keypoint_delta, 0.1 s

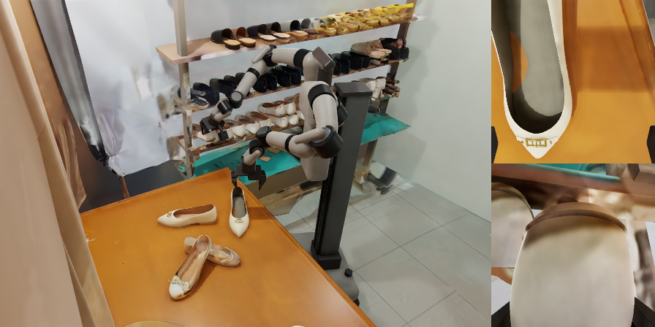R -186 883 1578, -38 83 42, -75 -1 -66, 56. L 10 917 1165, -1 100 -1, 100 1 9, 89. Camera 1191, 0 56 83, 100 0 0

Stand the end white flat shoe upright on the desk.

R524491478470499474532499529 L500500500496500500504500500
